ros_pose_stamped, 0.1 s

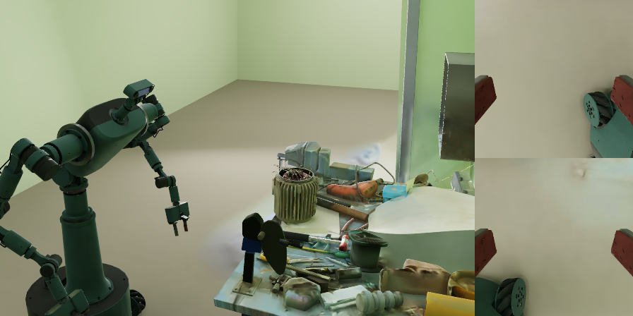R 375 -421 -377, 38 3 -92, -12 -99 -8, 76. L 355 421 -370, 27 -19 -94, -13 -98 16, 76. Base. Camera 1499 -1591 884, -36 87 -34, 93 38 0
right_pose: {position: {x: 0.3755, y: -0.4209, z: -0.3767}, orientation: {x: -0.978, y: 0.066, z: -0.195, w: 0.028}}
right_gripper: {position: 0.0763}
left_pose: {position: {x: 0.3552, y: 0.4212, z: -0.3697}, orientation: {x: 0.985, y: -0.053, z: 0.141, w: 0.089}}
left_gripper: {position: 0.0762}
base: {forward: 0.0000, left: 0.0000, turn_left: 0.000}

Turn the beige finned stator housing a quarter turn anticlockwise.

right_pose: {position: {x: 0.3625, y: -0.4321, z: -0.3455}, orientation: {x: -0.961, y: 0.086, z: -0.255, w: 0.055}}
right_gripper: {position: 0.0709}
left_pose: {position: {x: 0.3729, y: 0.4236, z: -0.3405}, orientation: {x: 0.971, y: -0.069, z: 0.173, w: 0.149}}
left_gripper: {position: 0.0710}
